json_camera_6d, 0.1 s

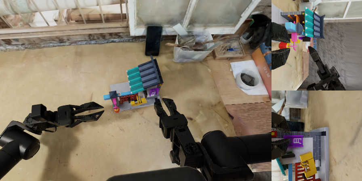R 104 38 617, -17 -58 80, -98 17 -8, 14. L -139 79 618, 98 -19 8, 21 90 -38, 13. Camera 718, 0 -40 -91
{"right": {"position": [0.104, 0.038, 0.617], "rotation": [0.090, 0.798, 0.596, -0.982, 0.171, -0.082], "gripper": 0.014}, "left": {"position": [-0.139, 0.079, 0.618], "rotation": [0.004, -0.389, -0.921, 0.206, 0.902, -0.380], "gripper": 0.013}}

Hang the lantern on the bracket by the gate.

{"right": {"position": [0.104, 0.038, 0.617], "rotation": [0.090, 0.798, 0.596, -0.982, 0.171, -0.082], "gripper": 0.015}, "left": {"position": [-0.140, 0.081, 0.618], "rotation": [0.005, -0.391, -0.920, 0.200, 0.902, -0.382], "gripper": 0.014}}
